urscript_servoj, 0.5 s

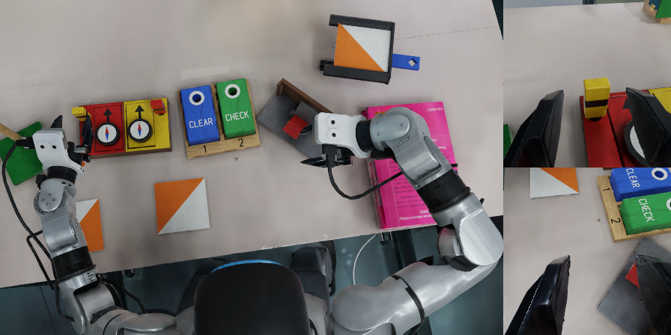R joints -62 -78 48 -2 52 21 63, 286 -114 142, 11 75 -65, 99 -12 3, 46. L joints -21 40 15 16 -30 21 -21, 398 299 83, 97 -11 -24, -11 -99 1, 47. Camera 81 0 921, 22 -2 -97, -10 -100 0
servoj([-1.0886, -1.3676, 0.8392, -0.0360, 0.9046, 0.3638, 1.0940]) # right
rq_move(112) # right
servoj([-0.3742, 0.6911, 0.2607, 0.2718, -0.5162, 0.3667, -0.3642]) # left
rq_move(112) # left

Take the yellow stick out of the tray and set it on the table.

rq_move(108) # right
servoj([-0.4524, 0.6587, 0.2205, 0.4406, -0.4635, 0.2657, -0.3909]) # left
rq_move(115) # left
